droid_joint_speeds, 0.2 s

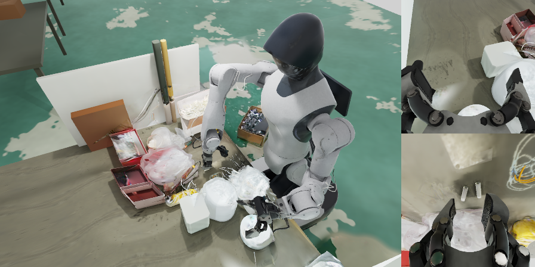R joints 31 -96 -70 -91 -75 -24 -8, 411 -99 31, 12 -2 -99, 14 99 0, 44. L joints 83 -84 -123 -126 51 -33 -63, 457 347 294, 92 -25 -30, -26 -97 0, 121. Camera 718 625 1186, -24 -62 -74, -93 38 -2

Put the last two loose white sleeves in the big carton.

[-0.15, -0.02, -0.03, 0.12, -0.02, 0.03, 0.01, 0.63, 0.00, 0.00, 0.00, 0.00, 0.00, 0.00, 0.00, 0.00]
